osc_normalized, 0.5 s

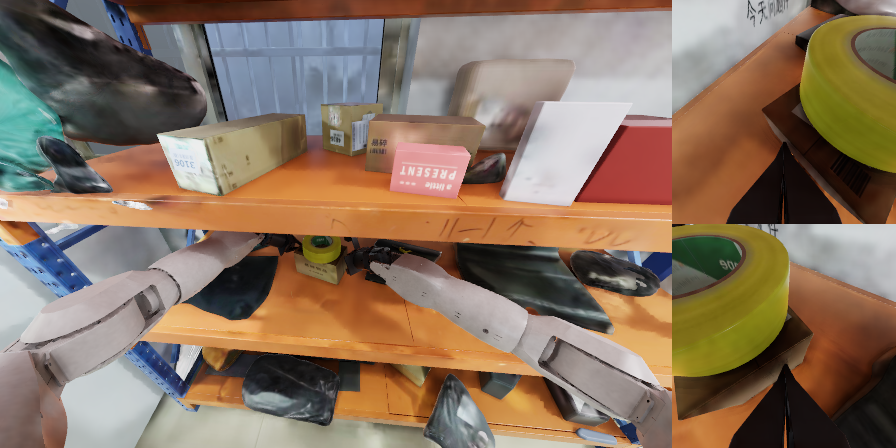R 740 12 65, 67 44 -60, 54 -84 -1, 0. L 817 193 68, 32 -73 -61, -92 -40 -1, 0. Base. Camera 150 60 617, 83 -1 -55, -1 -100 0

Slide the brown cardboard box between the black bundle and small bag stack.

[0.034, 0.047, 0.057, 0.038, -0.016, 0.020, 1.00, 0.018, -0.013, 0.003, -0.004, 0.003, 0.030, 1.00, 0.000, 0.000, 0.000]
